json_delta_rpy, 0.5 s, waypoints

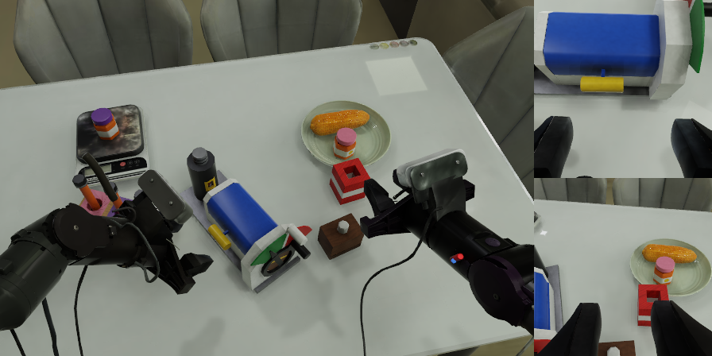R 329 -215 239, 88 21 -44, 23 -97 -1, 31. L 323 75 160, 30 -54 -78, -88 -48 -1, 61. Camera 13 7 743, 57 -9 -82, -16 -99 0

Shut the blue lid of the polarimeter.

{"right": {"position": {"x": -0.1, "y": 0.1, "z": 0.1}, "grip": 0.32}, "left": {"position": {"x": 0.6, "y": 2.5, "z": -3.0}, "rotation": {"roll": 0.1, "pitch": 0.4, "yaw": 0.7}, "grip": 0.64}}
